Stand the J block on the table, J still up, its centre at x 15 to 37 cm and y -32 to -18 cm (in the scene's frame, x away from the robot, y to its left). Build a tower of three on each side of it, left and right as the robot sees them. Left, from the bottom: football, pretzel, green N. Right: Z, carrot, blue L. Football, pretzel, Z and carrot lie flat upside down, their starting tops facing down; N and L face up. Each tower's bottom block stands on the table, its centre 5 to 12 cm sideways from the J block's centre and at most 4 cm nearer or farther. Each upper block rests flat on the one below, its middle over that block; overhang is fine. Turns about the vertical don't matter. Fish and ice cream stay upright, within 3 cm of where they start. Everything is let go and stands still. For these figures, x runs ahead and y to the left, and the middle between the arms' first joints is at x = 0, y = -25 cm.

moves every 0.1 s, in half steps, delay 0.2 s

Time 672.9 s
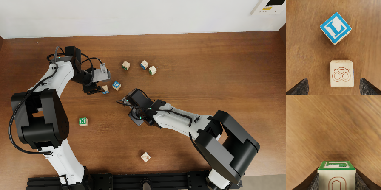C567 R494692307471592526567500575030 L456687336541590515527503404059

R496502505 L509532483493496500500
R498502504 L510534481492496498500
R499506503 L510536481490496499500
R499506503 L511538480490496499500
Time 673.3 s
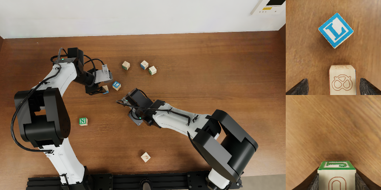C567 R494693308470592527567500575030 L457688337541590515527504404059

R501508502 L510536481493496500500
R502506499 L507530480493496500500
L503524477490496499500
L501520478490496499500
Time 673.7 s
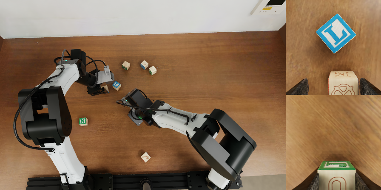C567 R494694308470592527567500575030 L458691337541590515527503404059

L502518480493496500500
L502516480493496500500
L502516480493496500500
L501512486495498499500
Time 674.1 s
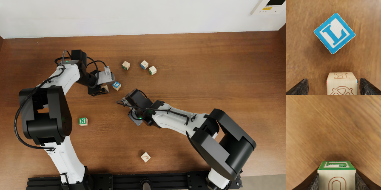C567 R494694308470592527567500575030 L459692336541590514528502404059

L499506491
L500504496
hold
hold
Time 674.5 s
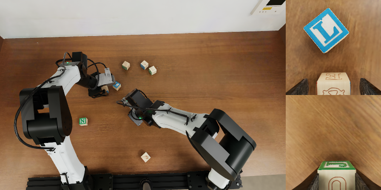C567 R494694308470592527567500575030 L459694334541590512529499404059

hold
hold
R501500502500500500531 L500498500500500500460
R501500502500500500531 L500498500500500500460
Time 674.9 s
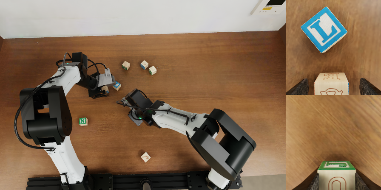C567 R494694308470592527567500575030 L459694334541590512529499404059

R500500500500500500518 L500498500500500500481
L500498500500500500490
L500498500500500500490
L500498500500500500490
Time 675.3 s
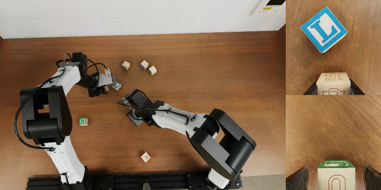C567 R494694308470592527567500575059 L459694334541590512529499404030

R501470502 L500464507
R501440502 L500430516
R496396505 L505396513511488491490
R476344523510500513500 L508374514527476482490
R465356532515500519500 L510394506524478482490
R471372526503508526500 L515396487520476475490
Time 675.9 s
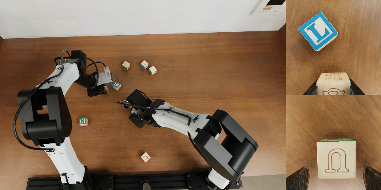C567 R498692304478595520567500575059 L459688332542590509531495405030

R491396508484516528500 L518406471518472467490
R495392499473522534500 L521400453516470460490
R490374503471526542500 L525384455521468456490
R486364499469526546500 L528382456519470452490
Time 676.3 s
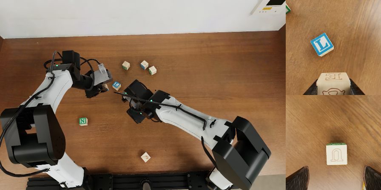C567 R497677305473595516571508570059 L462674328551582526544501410030

R486366492467526547500 L530390452517472449490
R489370488467526547500 L529396451513474446490
R491370484467526547500 L530398448512476445490
R493370483467526547500 L532400447512480445490
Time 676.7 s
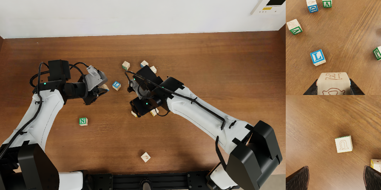C567 R498665305462592505577528558059 L465660322560568541556501417030

R493368481466526545500 L532400444509482444490
R495368480464526546500 L531404443506484443490
R494368478464526546500 L530408441505486441490
R498366476466526545500 L530412441502488439490
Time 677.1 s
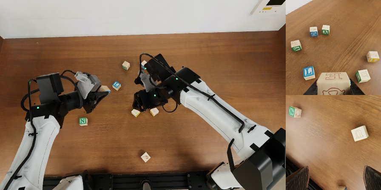C567 R500653302448586495578550538059 L470646314569548555565493424030

R498366473465524543500 L531416438498492437490
R500364472465524543500 L531420438494494437490
R500366472463524544500 L530424436489496437490
R501366469463524544500 L531428438485500437490
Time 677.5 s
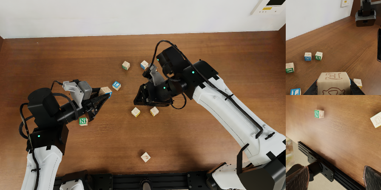C567 R501640300435575488573567514059 L474632307574521563566485427030

R502366467463524544500 L532432440485502437490
R501366462462524543500 L534436443482504437490
R503366461462524543500 L533436449482504437490
R501372458460524542500 L530434460482500437490
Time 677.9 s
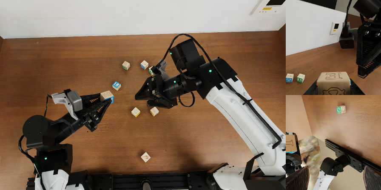C567 R501626298421560485562578490059 L479618297578496563559471425030

R501380453456522539500 L527430466485498437490
R490402443449520536500 L532430479490496439490
R479420440446520534500 L536430491493494440490
R486448448450514522500 L514456508490488455490
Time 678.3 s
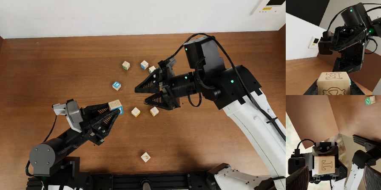C567 R500609296409541491542587473059 L488607286579475556541455421030

R497472455457506509500 L489478525490482471490
R503484473471502503500 L477490527493480483490
R503486477488498503500 L484494516497486490490
R503484477495496503500 L489494509499492494490
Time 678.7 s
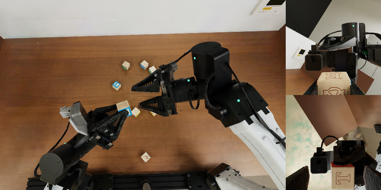C567 R498603292405529493529584453059 L493601284574462556531445422030

R503484477498496504500 L491494505500494496490
R502484480 L495496503
R503486485 L496496500
R502494492 L497496499
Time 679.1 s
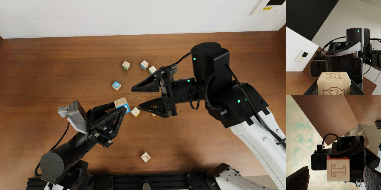C567 R498602291405529492529581450059 L491601286570461559532443424030

L499496498
L501496497
hold
hold
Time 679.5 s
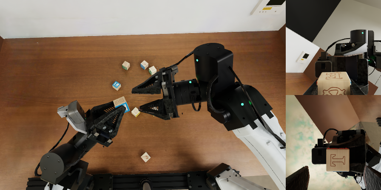C567 R498601289404527491528582450059 L491600286569460560532443425030

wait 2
R488508503
R475514505500498500500
R463514500
R463514503
R466518506494506494500
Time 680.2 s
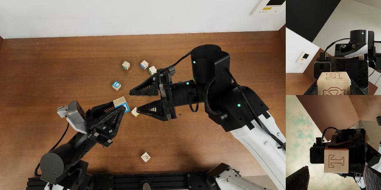C567 R495600287404526488528584453059 L491600286569460560532443424030

R472520512494508494500
R479518516494508494500
R479518516494508494500
R478518515495508496500
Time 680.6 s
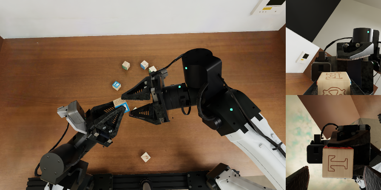C567 R491601285404526487529583453059 L491600286569460560532443424030

R476516511498508497500
R476516511495508496500
R479514512495508496500
R486512515497508495500
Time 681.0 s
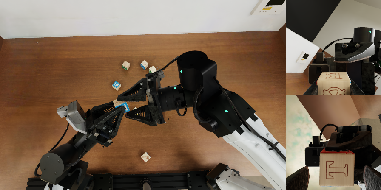C567 R489602284404526488529583452059 L491600286569460560532443424030

R489514518497506495500
R492514518498506497500
R492512518498506497500
R492512518498506497500
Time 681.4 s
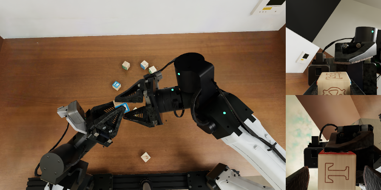C567 R488602284404526488529583452059 L491600286569460560532443424030

R493510516498504497500
R496504509
R498496504
R500492500
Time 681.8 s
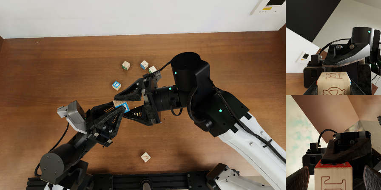C567 R487604286405528489530581450059 L491600286569460560532443424030

R500492500
R500492500
R500492500
R500492500
R500492500
R500492500
R500494500
hold
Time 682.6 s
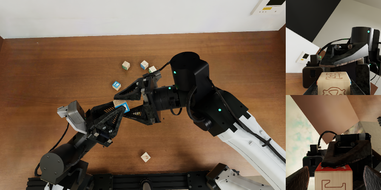C567 R487604286405528490530581450059 L491600286569460560532443424030

hold
hold
R500500500500500500460
R500500500500500500460
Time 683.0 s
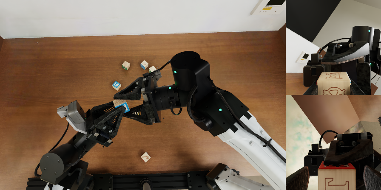C567 R487603286405528490529582450059 L491600286569460560532443424030

R500500500500500500481
R500500500500500500491
R500500500500500500491
R500500500500500500491
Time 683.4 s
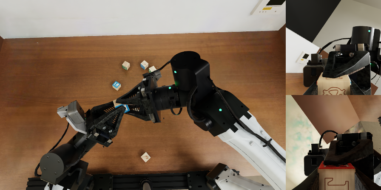C567 R487603286405528490529581450030 L491600286569460560532443424030

L499500498500500500530
L499500498500500500530
L500500500500500500518
hold
hold
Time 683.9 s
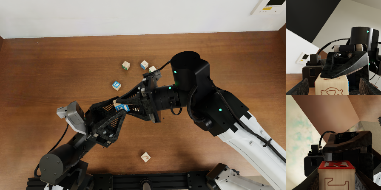C567 R487603286405528490529581450030 L491600286569459560532444424059

hold
R512500505 L476504491
R522498510 L454504480
R536498514 L435508468
R546492520 L434518457496508500500
R537490511505496504490 L462538471487514501500
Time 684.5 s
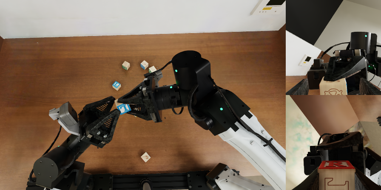C567 R489604287405529490530580449030 L485597284567457561536446424059

R534502511517488497490 L471568503465506499500
R537518511526482489490 L467580526457492497500
R531534521538476485490 L454584536461474500500
R520546523548472486490 L450584541467468503500
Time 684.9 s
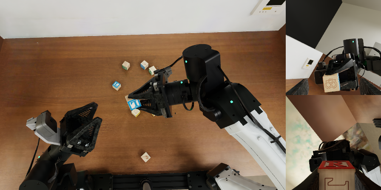C567 R495605290406533490533579448030 L476598281566459563539446425059

R512552521552470486490 L450582541475464512500
R511556519552472486490 L448582542477462516500
R510560522553474483490 L446578538478462522500
R510566525551476480490 L442570536481460527500
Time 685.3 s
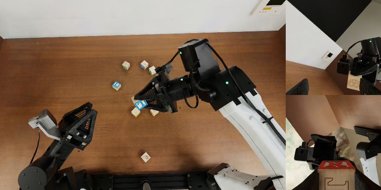C567 R498613292412544483547581464030 L469611288556477580548431446059

R509570523547476477490 L443564533483462531500
R508572521546478476490 L445556529483464535500
R507572519544478477490 L443560529479466535500
R504576514542476473490 L441566525477468536500
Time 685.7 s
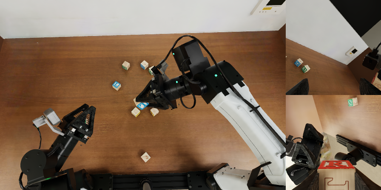C567 R500624296420558485559580491030 L462627293543500590564429470059

R503584512540476473490 L441566522475472537500
R503594510538476469490 L444568519472474539500
R507598508535478468490 L445566513470478540500
R508600507535478468490 L446566510470480540500
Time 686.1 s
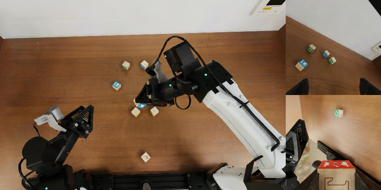C567 R499633299428568490567573515030 L456639297531522593576436490059

R508598507534478467490 L448566507468484541500
R510598506532478468490 L451568503466486541500
R510598506532480468490 L455566498466492541500
R512600505533480465490 L456566495465494539500
